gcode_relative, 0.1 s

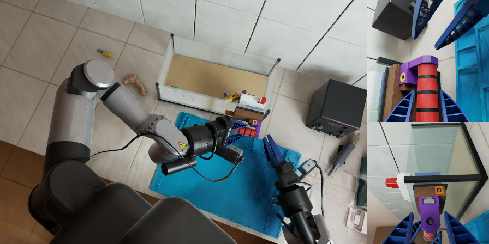R 455 -57 96, 53 85 1, 0 1 -100, 38. L 432 24 94, 75 -44 -49, -64 -29 -71, 31. Camera 127 12 1055, 21 17 -96, 64 -77 0

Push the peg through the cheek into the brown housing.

T1 G91 G1 X-0.1 Y0.3 Z0.2 A0.0 B0.0 C0.0 S38.2
T2 G91 G1 X-9.4 Y-3.6 Z11.8 A0.0 B0.0 C0.0 S30.6
